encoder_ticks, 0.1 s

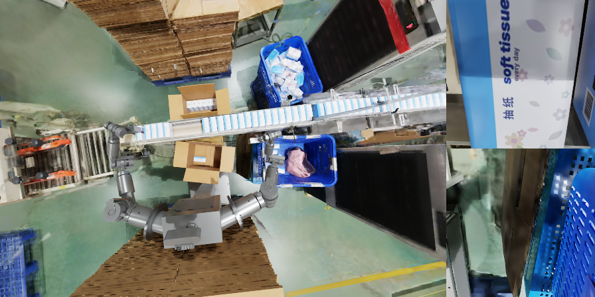R joints 132 -47 -85 -100 37 144 14, 425 -529 372, 2 2 -100, 0 -100 -2, 77. L joints 19 51 -44 -69 -57 116 -34, 615 544 416, 1 0 -100, 1 -100 0, 74. Camera 336 -214 1592, 4 -1 -100, -10 -99 0
3546,1512,1081,908,2469,3682,2210,77,2265,2627,1550,1267,1404,3367,1667,74

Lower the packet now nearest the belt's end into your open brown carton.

3546,1512,1081,908,2469,3682,2210,77,2282,2624,1551,1267,1407,3351,1670,74
